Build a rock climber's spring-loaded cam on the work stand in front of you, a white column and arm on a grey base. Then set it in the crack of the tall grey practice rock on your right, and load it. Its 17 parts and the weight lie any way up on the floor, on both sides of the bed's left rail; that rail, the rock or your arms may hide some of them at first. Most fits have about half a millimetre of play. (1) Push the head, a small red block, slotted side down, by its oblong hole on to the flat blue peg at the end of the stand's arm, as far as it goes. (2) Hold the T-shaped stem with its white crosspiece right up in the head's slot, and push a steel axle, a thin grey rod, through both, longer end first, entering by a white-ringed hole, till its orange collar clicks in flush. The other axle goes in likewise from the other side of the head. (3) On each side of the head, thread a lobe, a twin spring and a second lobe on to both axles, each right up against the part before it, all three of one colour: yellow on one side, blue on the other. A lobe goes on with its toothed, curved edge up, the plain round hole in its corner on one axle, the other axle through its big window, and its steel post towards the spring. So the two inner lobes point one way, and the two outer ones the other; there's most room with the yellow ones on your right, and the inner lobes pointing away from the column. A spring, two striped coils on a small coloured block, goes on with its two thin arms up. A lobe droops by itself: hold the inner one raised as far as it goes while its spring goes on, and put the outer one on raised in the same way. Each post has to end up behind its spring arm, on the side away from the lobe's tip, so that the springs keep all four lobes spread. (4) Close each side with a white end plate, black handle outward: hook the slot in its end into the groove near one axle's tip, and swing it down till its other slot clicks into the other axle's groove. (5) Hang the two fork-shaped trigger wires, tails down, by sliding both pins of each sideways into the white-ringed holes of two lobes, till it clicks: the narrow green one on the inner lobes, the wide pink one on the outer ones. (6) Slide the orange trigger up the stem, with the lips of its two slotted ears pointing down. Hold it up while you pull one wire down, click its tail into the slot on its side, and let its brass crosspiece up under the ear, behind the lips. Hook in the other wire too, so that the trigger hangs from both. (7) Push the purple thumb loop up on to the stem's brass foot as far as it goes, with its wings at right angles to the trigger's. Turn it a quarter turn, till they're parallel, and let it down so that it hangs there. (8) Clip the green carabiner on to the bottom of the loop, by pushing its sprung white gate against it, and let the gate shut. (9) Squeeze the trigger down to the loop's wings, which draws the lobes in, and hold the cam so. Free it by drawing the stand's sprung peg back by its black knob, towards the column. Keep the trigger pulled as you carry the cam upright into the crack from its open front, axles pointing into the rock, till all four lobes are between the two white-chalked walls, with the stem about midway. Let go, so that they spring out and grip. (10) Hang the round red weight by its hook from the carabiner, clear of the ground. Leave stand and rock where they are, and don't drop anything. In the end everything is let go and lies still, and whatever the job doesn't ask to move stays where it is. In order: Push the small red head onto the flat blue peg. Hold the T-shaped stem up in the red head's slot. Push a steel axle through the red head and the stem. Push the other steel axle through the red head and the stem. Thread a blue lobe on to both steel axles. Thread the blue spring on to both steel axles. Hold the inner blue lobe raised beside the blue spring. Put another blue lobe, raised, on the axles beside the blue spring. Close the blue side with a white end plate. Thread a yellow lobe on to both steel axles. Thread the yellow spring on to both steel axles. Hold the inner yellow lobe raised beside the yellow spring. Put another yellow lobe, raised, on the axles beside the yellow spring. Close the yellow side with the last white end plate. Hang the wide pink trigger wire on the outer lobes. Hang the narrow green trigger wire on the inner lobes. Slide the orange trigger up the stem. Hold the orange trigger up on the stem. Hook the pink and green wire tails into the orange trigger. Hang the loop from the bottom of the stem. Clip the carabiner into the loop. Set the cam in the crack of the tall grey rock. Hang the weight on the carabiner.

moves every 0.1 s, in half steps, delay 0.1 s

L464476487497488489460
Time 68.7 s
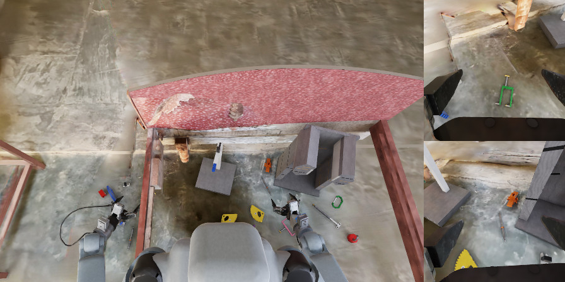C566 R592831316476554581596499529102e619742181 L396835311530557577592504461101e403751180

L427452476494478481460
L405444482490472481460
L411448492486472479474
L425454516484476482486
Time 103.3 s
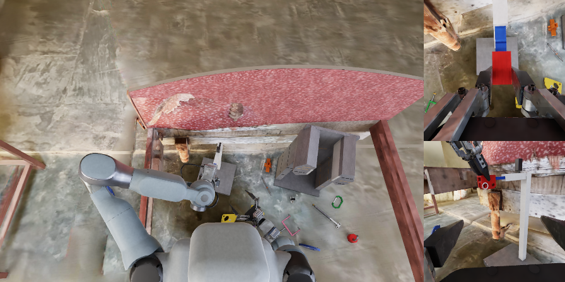C566 R531799309434498575575499566102e592760173 L502788331511587549597503474024e409689307

L499500486
L499500490
L500500496
hold
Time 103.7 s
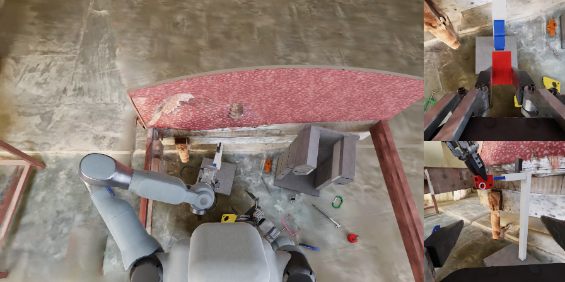C566 R531799309434498575575499566102e592760173 L502788328511586549597502475024e409690307

hold
L496502503499500497490
L493504508
L493504508498502499490
L497502510
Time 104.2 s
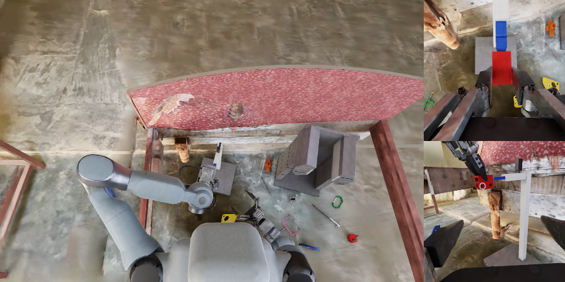C566 R531799309434498575575499566102e592760173 L501789329512586549597500474024e407690306

L500500513
L501500514
L503500515
L502500517
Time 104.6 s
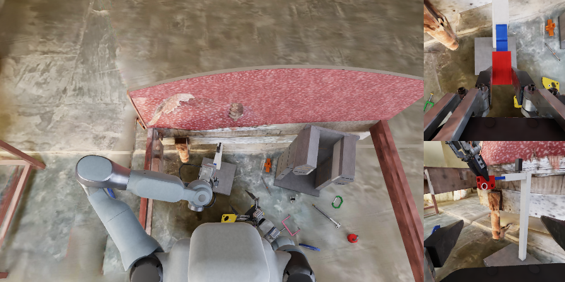C566 R531799309434498575575499566102e592760173 L501789330513587548596500473024e406690305

L500500500
L500500500
hold
L500498504
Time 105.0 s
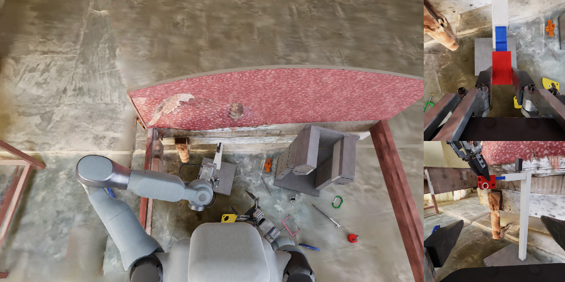C566 R531799309434498575575499566102e592760173 L502789331513587548596500474024e407690306

L499500502
hold
L499500506
L498500512
L499500515
L498500517
